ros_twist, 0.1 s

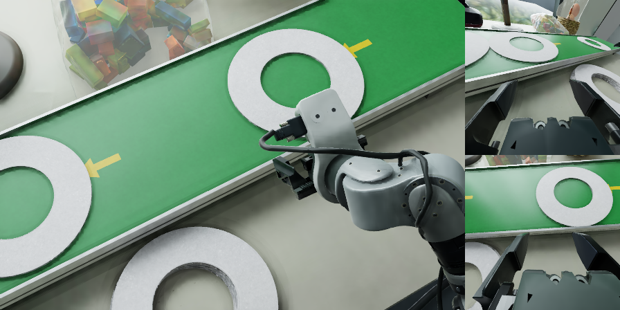R 323 -222 86, 74 -7 -67, -8 -100 2, 66. L 305 164 51, 80 -53 -28, -50 -85 19, 83. Camera 64 26 673, 44 -25 -86, -49 -87 0

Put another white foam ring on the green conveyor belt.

right_twist: {linear: {x: -0.056, y: 0.100, z: -0.012}, angular: {x: 0.01, y: -0.01, z: 0.39}}
right_gripper: {position: 0.067}
left_twist: {linear: {x: 0.000, y: 0.000, z: 0.000}, angular: {x: 0.00, y: 0.00, z: 0.00}}
left_gripper: {position: 0.083}
